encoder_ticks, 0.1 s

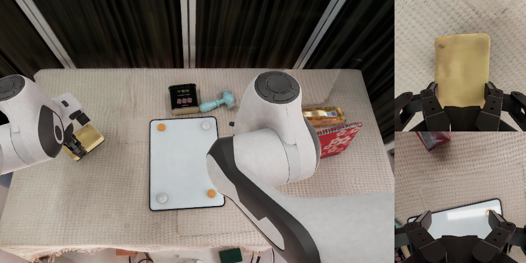R joints 11 10 10 -127 -3 137 69, 509 -51 160, 1 -1 -100, -100 1 -1, 85. L joints 15 20 6 -132 -9 152 20, 492 431 52, 1 -4 -100, -61 -79 2, 59. Camera 260 47 847, 39 4 -92, 15 -99 3
2176,2160,2166,603,2014,3603,2834,85,2216,2278,2113,546,1948,3772,2278,59

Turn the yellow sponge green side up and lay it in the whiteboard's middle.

2154,2137,2185,574,2132,3635,2739,85,2310,2141,2023,491,1676,3647,2583,19
